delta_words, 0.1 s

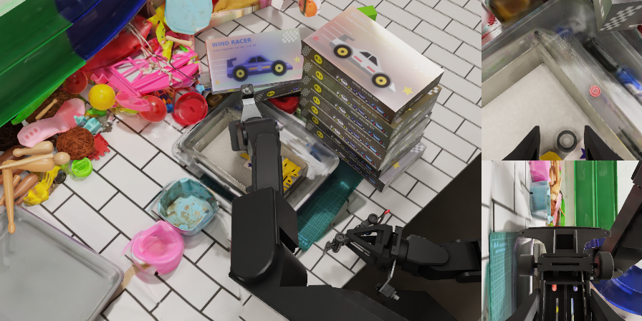R 224 1066 445, -95 0 30, 0 -100 0, 36. L 15 1083 716, -13 82 56, 98 2 20, 33. Camera 1151, 0 86 51, 100 0 0

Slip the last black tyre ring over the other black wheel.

R left 1 up 2 away 1 tipaway 0 close 36 L right 2 down 2 near 1 tipright 1 open 1
